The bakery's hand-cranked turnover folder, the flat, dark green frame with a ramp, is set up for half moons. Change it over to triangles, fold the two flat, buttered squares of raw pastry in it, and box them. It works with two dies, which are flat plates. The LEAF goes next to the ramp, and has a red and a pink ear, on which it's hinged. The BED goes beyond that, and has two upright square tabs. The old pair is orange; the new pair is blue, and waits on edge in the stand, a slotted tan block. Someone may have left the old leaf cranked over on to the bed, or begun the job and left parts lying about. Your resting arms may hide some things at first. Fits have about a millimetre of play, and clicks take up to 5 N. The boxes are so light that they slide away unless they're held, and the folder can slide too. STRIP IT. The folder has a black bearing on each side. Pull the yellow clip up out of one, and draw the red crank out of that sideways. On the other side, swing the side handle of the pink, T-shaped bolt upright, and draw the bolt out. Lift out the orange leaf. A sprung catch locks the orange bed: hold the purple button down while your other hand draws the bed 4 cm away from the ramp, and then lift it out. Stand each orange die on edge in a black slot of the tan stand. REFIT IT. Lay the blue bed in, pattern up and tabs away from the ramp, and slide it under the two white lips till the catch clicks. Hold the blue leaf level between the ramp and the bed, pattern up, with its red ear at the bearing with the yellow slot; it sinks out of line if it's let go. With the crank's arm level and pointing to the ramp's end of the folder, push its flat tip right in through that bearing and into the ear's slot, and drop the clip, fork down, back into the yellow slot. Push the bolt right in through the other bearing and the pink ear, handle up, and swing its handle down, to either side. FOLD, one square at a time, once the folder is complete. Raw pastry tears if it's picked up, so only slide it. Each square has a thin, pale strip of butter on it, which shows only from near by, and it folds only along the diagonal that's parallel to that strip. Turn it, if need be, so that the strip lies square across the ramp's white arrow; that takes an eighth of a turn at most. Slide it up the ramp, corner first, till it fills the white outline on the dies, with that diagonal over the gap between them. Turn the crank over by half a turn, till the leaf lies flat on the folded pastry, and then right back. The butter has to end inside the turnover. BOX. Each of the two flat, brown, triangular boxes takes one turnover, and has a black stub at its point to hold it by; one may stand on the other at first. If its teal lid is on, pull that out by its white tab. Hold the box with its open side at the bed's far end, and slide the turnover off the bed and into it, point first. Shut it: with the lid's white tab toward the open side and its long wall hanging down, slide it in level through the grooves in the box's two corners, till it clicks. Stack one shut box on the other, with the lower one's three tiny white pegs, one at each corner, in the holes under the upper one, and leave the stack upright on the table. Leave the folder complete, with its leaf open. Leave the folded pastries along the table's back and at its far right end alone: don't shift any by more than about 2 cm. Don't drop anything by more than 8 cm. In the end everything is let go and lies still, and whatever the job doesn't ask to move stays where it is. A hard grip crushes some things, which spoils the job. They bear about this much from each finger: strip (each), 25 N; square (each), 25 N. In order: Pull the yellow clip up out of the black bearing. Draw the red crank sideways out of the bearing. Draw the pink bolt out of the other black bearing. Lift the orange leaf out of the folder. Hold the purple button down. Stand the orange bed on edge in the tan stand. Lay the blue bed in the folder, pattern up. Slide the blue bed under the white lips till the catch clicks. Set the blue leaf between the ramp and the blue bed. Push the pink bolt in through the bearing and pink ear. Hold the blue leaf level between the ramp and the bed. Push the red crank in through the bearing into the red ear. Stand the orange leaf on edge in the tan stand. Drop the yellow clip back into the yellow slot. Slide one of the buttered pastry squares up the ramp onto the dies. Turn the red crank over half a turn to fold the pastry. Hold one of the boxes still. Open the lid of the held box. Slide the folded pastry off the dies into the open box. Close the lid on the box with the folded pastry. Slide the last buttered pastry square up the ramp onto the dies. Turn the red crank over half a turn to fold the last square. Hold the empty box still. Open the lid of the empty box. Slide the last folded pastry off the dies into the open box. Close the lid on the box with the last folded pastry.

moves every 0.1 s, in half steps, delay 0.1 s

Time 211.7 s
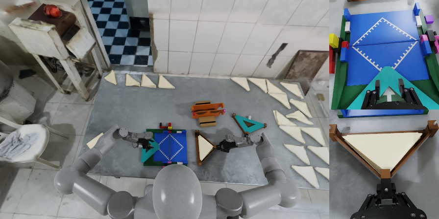C561 R596800341424566501502501600018e636721269 L477790343571570498497501400036e395717281

L374526504499496484500
L400532502499498484500
L438528499497498490500
L464522499498498496500
L488508497
